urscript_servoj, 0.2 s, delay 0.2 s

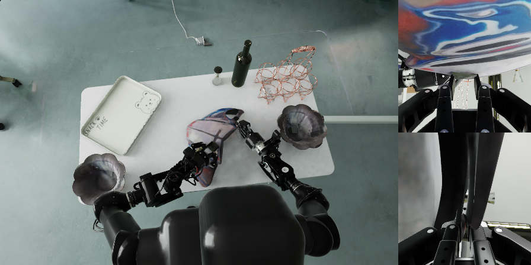R joints 17 -10 47 56 -54 6 22, 479 -148 66, 86 46 -20, 19 6 98, 10. L joints -29 17 -19 -102 129 -17 25, 346 -24 112, 59 -64 -49, 74 68 0, 33. Camera 74 49 1166, 31 -1 -95, -8 -100 -1
servoj([0.3034, -0.1754, 0.8168, 0.9691, -0.9476, 0.1095, 0.3791]) # right
rq_move(227) # right
servoj([-0.4984, 0.2948, -0.3392, -1.7815, 2.2536, -0.2986, 0.4339]) # left
rq_move(159) # left

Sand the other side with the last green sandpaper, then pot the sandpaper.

servoj([0.2969, -0.1789, 0.8109, 0.9684, -0.9472, 0.1112, 0.3636]) # right
rq_move(255) # right
servoj([-0.4863, 0.3424, -0.3848, -1.7512, 2.1955, -0.2566, 0.3721]) # left
rq_move(255) # left
